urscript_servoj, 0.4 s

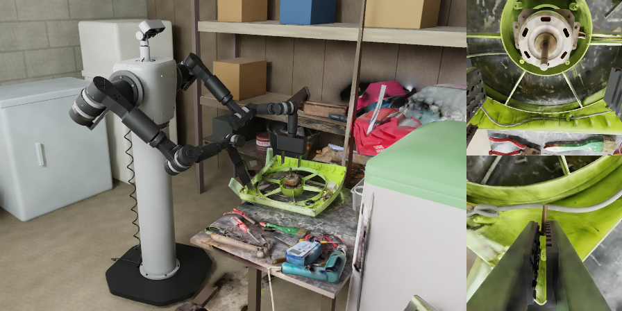R joints -46 103 23 -64 27 71 41, 461 125 86, 30 31 -90, 46 -87 -14, 5. L joints -136 -92 134 -68 -29 104 -120, 637 239 190, 1 1 -100, 98 -21 0, 80. Camera 1031 -1677 936, -32 88 -34, 94 34 0
servoj([-0.7947, 1.7990, 0.3966, -1.1246, 0.4724, 1.2327, 0.7106]) # right
rq_move(240) # right
servoj([-2.3764, -1.6142, 2.3453, -1.1829, -0.5048, 1.8124, -2.1005]) # left
rq_move(0) # left

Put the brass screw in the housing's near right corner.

servoj([-0.8161, 1.8174, 0.3997, -1.0378, 0.4650, 1.1625, 0.6752]) # right
rq_move(255) # right
